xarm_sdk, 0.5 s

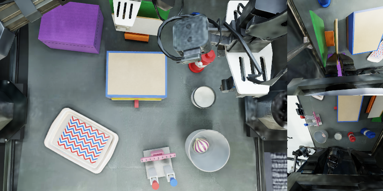R 78 -171 319, -17 -2 -98, 98 -3 -17, 62. L 269 31 149, -5 0 -100, -99 12 5, 5. Camera -5 -1 700, 8 -3 -100, 0 -100 3
right.set_servo_cartesian([78.0, -170.5, 318.7, -170.1, 1.4, 88.6])
right.set_gripper_position(841)
left.set_servo_cartesian([268.8, 31.3, 148.5, 177.4, -0.3, -97.0])
left.set_gripper_position(66)

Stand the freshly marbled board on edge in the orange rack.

right.set_servo_cartesian([78.0, -170.5, 318.6, -170.1, 1.4, 88.5])
right.set_gripper_position(848)
left.set_servo_cartesian([268.7, 32.3, 138.7, 177.3, 0.8, -97.0])
left.set_gripper_position(0)
